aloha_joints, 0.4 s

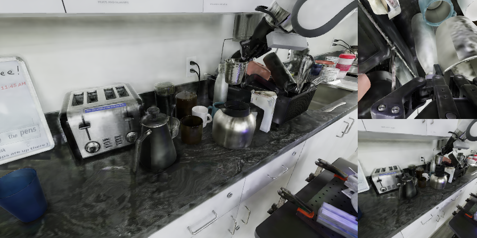R joints -2 -28 9 -151 -6 158 27, 519 51 435, 57 -3 -82, 25 96 14, 9. Camera 54 634 583, 75 -44 -50, -52 -85 -3
[-0.038, -0.481, 0.152, -2.630, -0.099, 2.766, 0.469, 0.10]

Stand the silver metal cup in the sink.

[-0.029, -0.726, 0.015, -2.694, -0.086, 2.595, 0.347, 0.00]
